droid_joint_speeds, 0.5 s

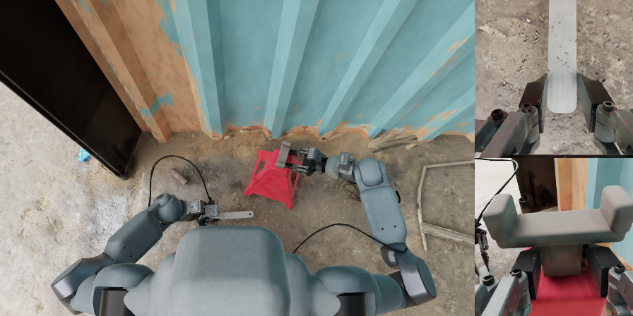R joints -58 46 12 78 28 7 -65, 441 -158 287, 27 90 -34, 95 -30 -3, 39. L joints 62 -52 14 -89 11 17 43, 269 73 53, 5 -53 -85, -99 -12 1, 27. Camera 46 -10 1537, 30 1 -95, 1 -100 0

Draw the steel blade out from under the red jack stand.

[-0.01, 0.01, -0.01, -0.02, -0.01, 0.02, 0.01, 1.00, -0.18, -0.17, 0.18, 0.01, 0.15, 0.08, 0.16, 1.00]
